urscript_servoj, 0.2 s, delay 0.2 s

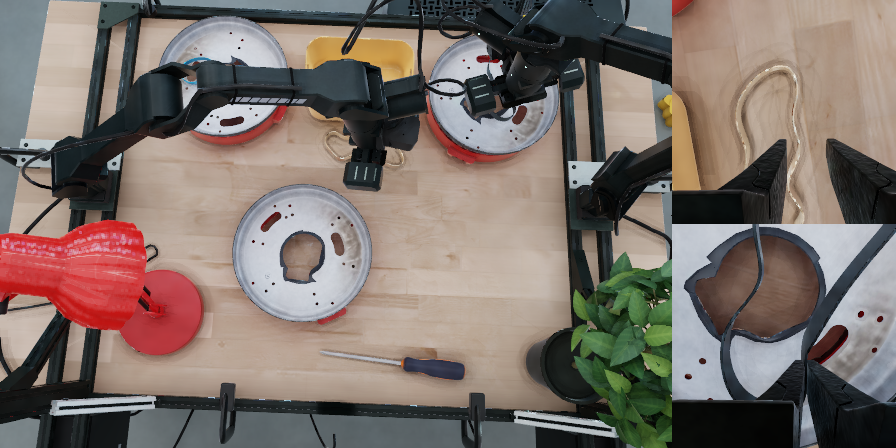R joints -40 88 59 -65 6 35, 164 -295 104, 5 -12 -99, 27 -95 13, 2. L joints 10 137 118 -57 6 17, 71 -54 72, -5 -25 -97, -99 14 2, 21. Camera -273 17 1012, 22 0 -98, 3 -100 1
servoj([-0.6900, 1.5321, 1.0310, -1.1384, 0.1091, 0.6058]) # right
rq_move(249) # right
servoj([0.1716, 2.3952, 2.0675, -0.9950, 0.0978, 0.2884]) # left
rq_move(188) # left

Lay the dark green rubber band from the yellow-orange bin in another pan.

servoj([-0.6961, 1.5668, 0.9327, -1.0126, 0.1011, 0.6255]) # right
rq_move(255) # right
servoj([0.1716, 2.3952, 2.0672, -0.9943, 0.0971, 0.2872]) # left
rq_move(192) # left
